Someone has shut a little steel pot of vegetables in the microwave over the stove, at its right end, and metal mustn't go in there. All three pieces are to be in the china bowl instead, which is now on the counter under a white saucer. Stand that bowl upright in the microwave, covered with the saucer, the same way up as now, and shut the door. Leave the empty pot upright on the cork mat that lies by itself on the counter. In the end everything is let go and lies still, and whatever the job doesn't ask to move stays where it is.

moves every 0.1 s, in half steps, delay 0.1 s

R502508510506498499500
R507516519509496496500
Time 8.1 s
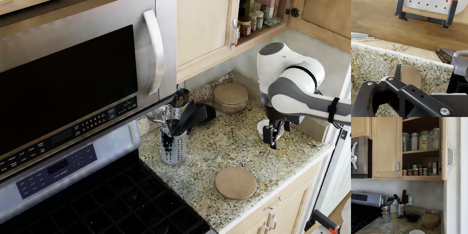C540 R583727491523597497437513423089e661668421

R516542546526490489500
R523562568539484484500
R532590595554478478500
R542608611564474476500
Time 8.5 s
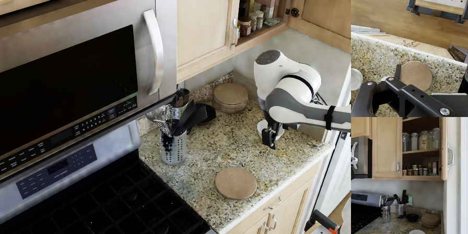C540 R584733499528595510442525423089e661668420

R547620622568474475492
R552624627566474475492
R549624630561478479484
R546622633555480480491
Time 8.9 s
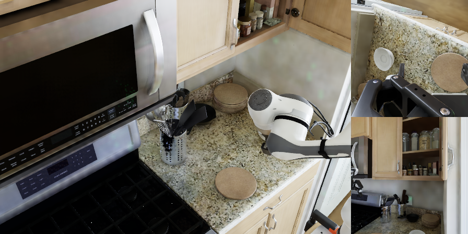C540 R589751518536582544458557429080e658669419

R534624636546484484484
R524628636538486486492
R514632637529490491485
R504636639521492493492
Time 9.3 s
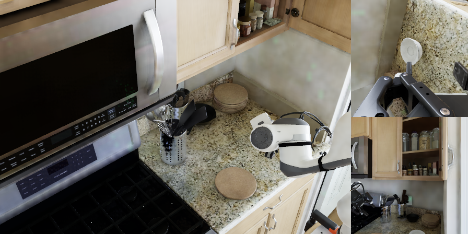C540 R596768538538563568471578444062e646666425

R492642642512494497486
R479642647507496502493
R476640650505500505488
R478638650505502503494
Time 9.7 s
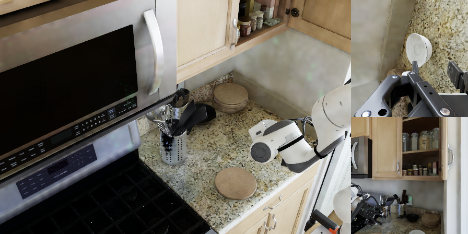C540 R598786557537555575478584450047e634665452

R480622633505504503489
R484608617503504503494
R487578590503502503486
R490550568505502503491
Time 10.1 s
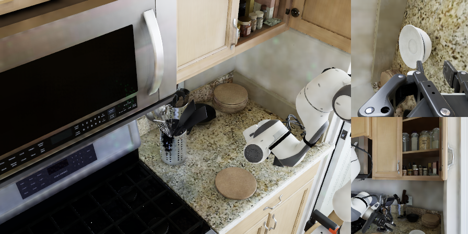C540 R597804573537555575478584450034e630673480

R493524545506502500493
R495504528506502500500
R496496517
R497490513
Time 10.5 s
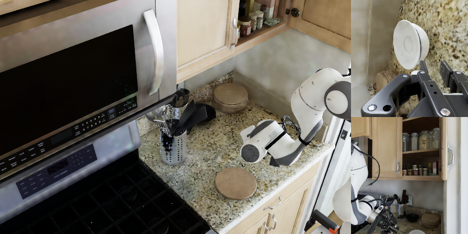C540 R596810579537555575477584450026e629678489

R499490513
R500490510
R500492508
R499496504
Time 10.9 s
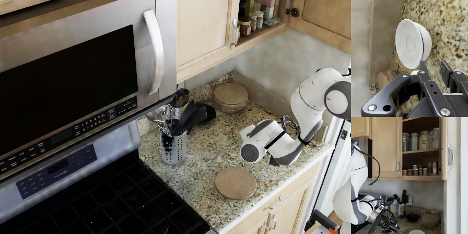C540 R596809580537554576477584451026e629678489

hold
hold
hold
hold
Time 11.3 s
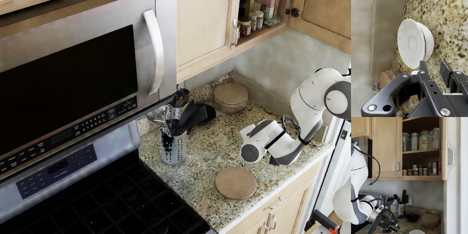C540 R596808581537553576477585452026e629678490

R502508510
R507514521
R517532549
R529550575
R536558586
R535564584
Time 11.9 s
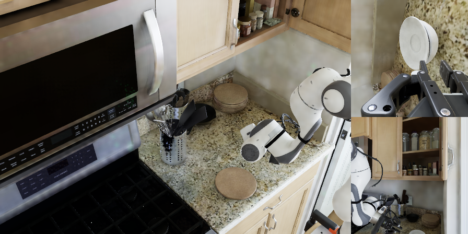C540 R598811587537551578478586454026e629681494

R528560569
R520550557495500503500
R513540544495500503500
R511530534495498503500
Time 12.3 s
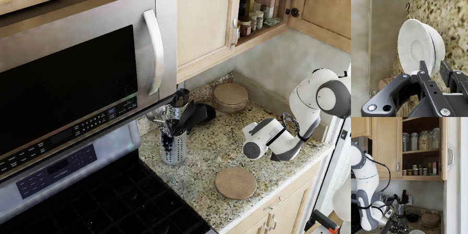C540 R603818597538551577478586454026e630688502

R508520523495498503500
R505514513495498503500
R504508507495498503500
R503506503495498503500
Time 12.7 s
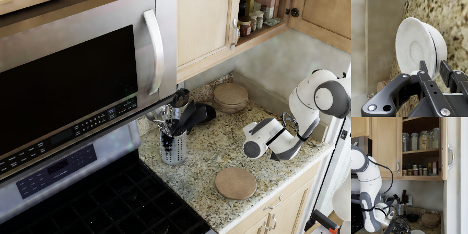C540 R603821600538551577478586454026e630690505

R504504501
R504504501
R507502502
R505500503
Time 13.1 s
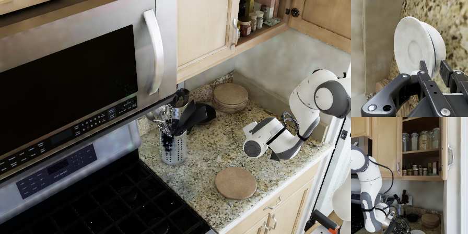C540 R603822600537553577477585453026e631691505

hold
hold
R498496499
R500496498
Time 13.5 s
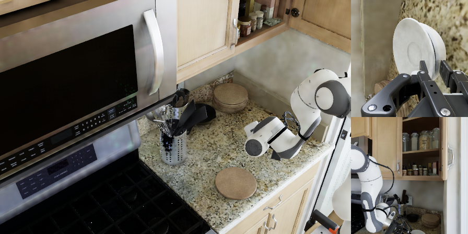C540 R604822601537554576476584452026e631691505

R500496498
R500496498500500498474
R500496498500500500474
R500496498502500500476
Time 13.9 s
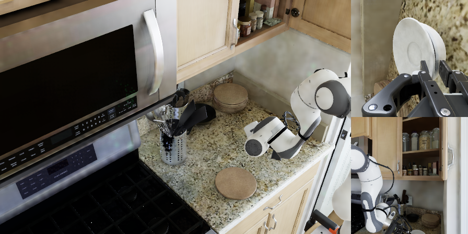C540 R604822601537554576477584452019e631691505

R500496498502500500486
R500496498502500500494
R499498496500500500495
R499500496500500500495
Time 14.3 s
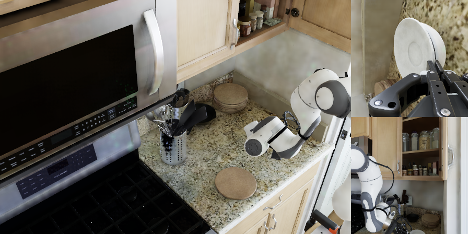C540 R604821601536553576477585452006e631690505

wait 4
R501484498
R501470498
R501458498
R502448500
R504458499
R503470497
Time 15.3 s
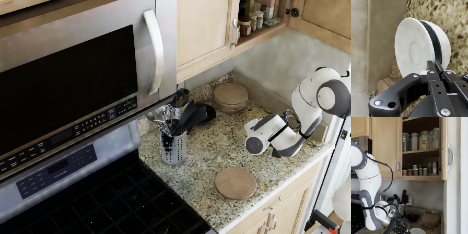C540 R603817601536553577477585452005e631688502

R505484497
R505494497
R504496499
R504496501
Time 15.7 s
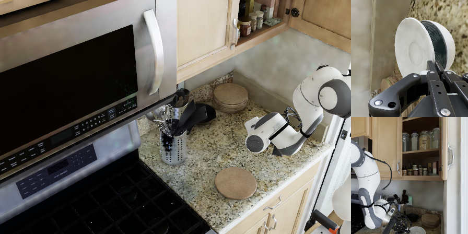C540 R603815600536553577477585452005e632686501

R502496501
R500496502
hold
hold
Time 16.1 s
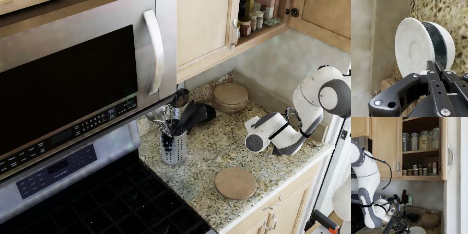C540 R604814600536553576477585452005e632686500

hold
hold
hold
hold
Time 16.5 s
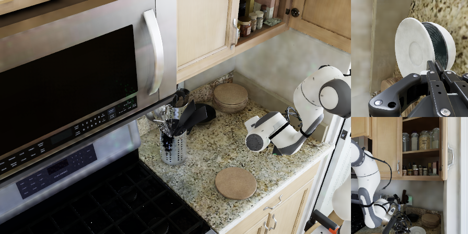C540 R604814600537553576477585452005e632686500

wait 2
R498500490500498500495
R499500478502496500495
R496498441502488500495
R494494409504480499495
R491488366506470500495
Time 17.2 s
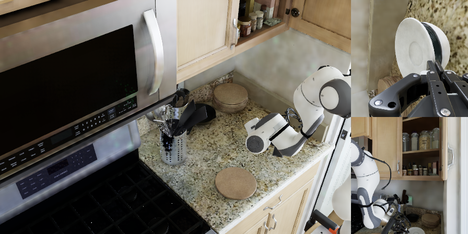C540 R603816597535554577479584450005e632685499

R490482336507464502495
R493498331509464502495
R495514340509464502495
R498544383509472504495
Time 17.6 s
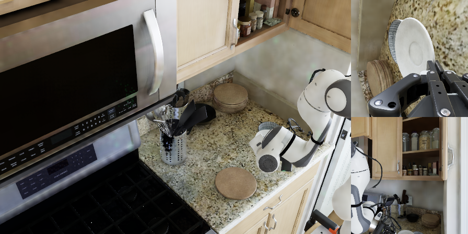C540 R600818575521555581489584447005e632679492

R499570422511478503495
R496574460510486506495
R491576482508490506495
R491566496506494507495
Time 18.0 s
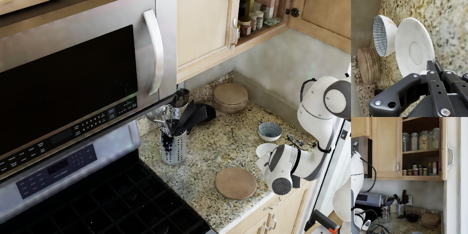C540 R601826561512553584496585447005e630679491

R491552504506498507495
R488534509506498507495
R486518512506498507495
R486510512506498507495
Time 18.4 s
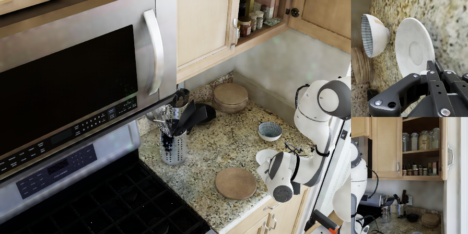C540 R602833560511553584496585447005e629684497

R488506511506500507495
R490504511506500507495
R490506509505500505495
R491506506505498505495
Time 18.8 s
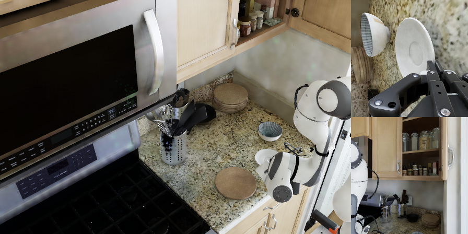C540 R601833561511552584495585448005e628685498

R493506504
R499504502
hold
hold
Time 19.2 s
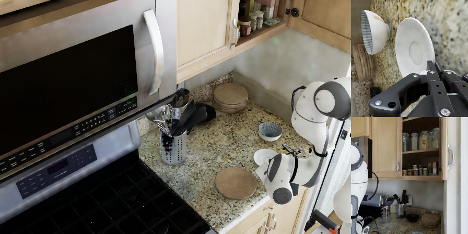C540 R600834561509551586494586449005e627686499

hold
hold
hold
R500498500500500500514
R500498500500500500511
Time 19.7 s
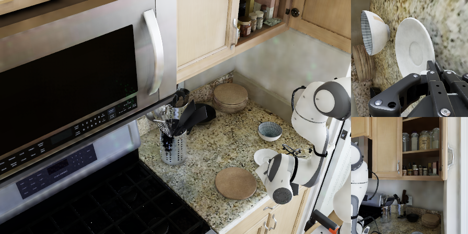C540 R600834561509551586494586449005e627686499

R500498500500500500511
hold
hold
hold
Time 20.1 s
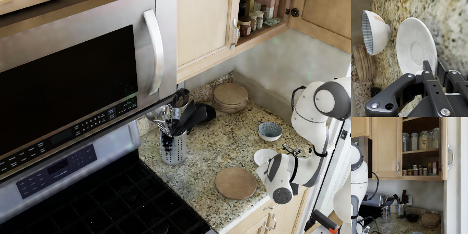C540 R600834562509551586494586450016e627686499

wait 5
R499494488
R498490476
R497466455
R497442439
R497392437
R494352444
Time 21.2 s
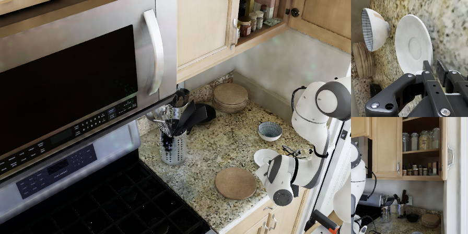C540 R598831557508552585494586449016e627682494

R477322450501502506500
R464306455503500512500
R445306454504500517505
R433312453505500521505
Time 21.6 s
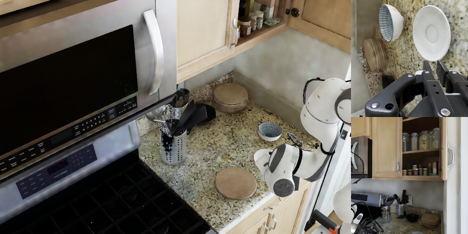C540 R593810550507554584488584447017e630669471

R422320452506500525507
R418328451506500525500
R416332451505500528505
R414336452503500528500
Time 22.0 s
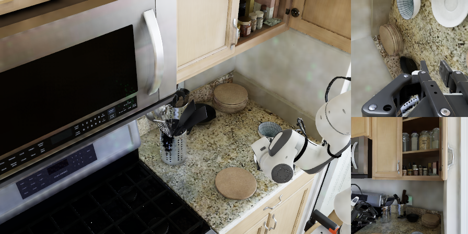C540 R580785545500553585476583449025e637664441

R412338454503498528505
R411338456503498528500
R409338457501498529505
R405340458499496529500
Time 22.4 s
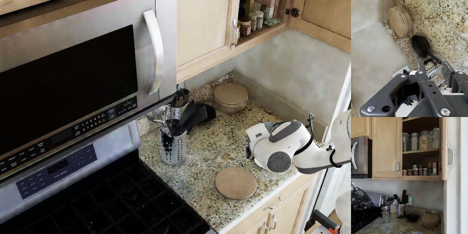C540 R567762538494550586463579451030e645667421

R403342458495494530500
R403344458493492531500
R405346458491490531505
R406348455489490532505
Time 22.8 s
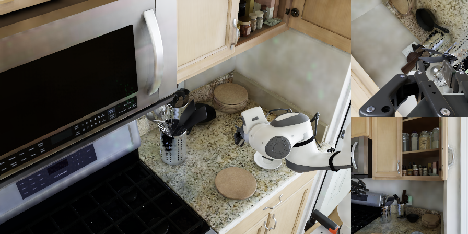C540 R553738531483549586451572450032e654670414

R408350453487486530507
R409350451485484531500
R411350450483482531505
R411352448481480532500
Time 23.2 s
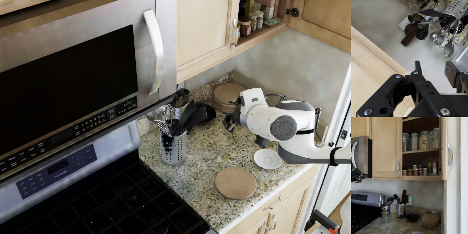C540 R540715523469548582443559443040e661671415

R412352446479476532500
R410352444477472533500
R409352442475468533500
R405354441473464533500
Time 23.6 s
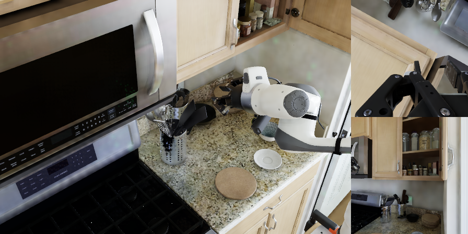C540 R529692514451547573440542432043e667670419

R403354442472460536506
R401354440472458536506
R403360442474458535507
R404366446475458533500
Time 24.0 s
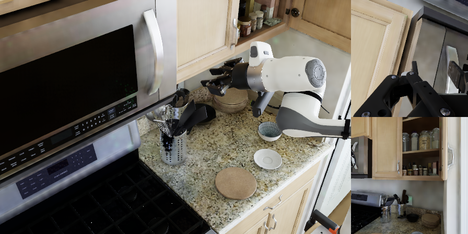C540 R519670503430543556447520418049e671669428

R414386453480464528500
R422402462483468523500
R436430475487476516505
R447450484492482510505
